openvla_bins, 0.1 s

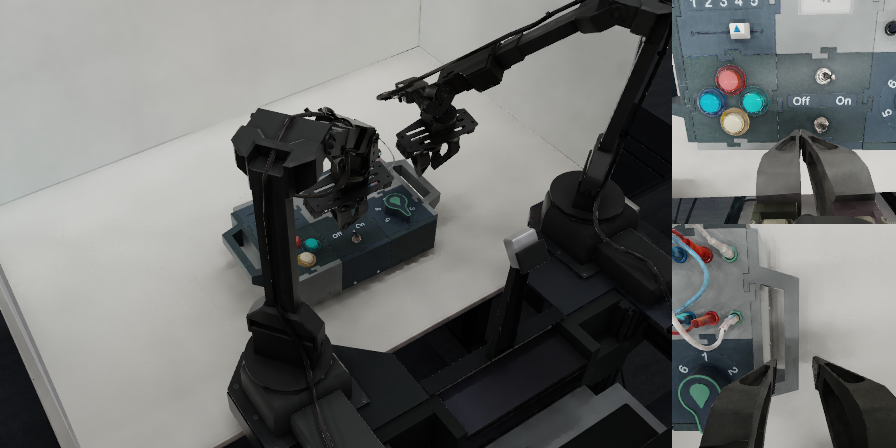R 170 -109 1455, -9 58 81, 86 -37 36, 29. L 12 1 1337, -10 61 79, 85 -36 39, 0. Camera 1072, 0 -71 -70

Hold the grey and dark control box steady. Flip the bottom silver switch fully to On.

127 132 134 128 128 128 107 128 131 130 128 128 128 0
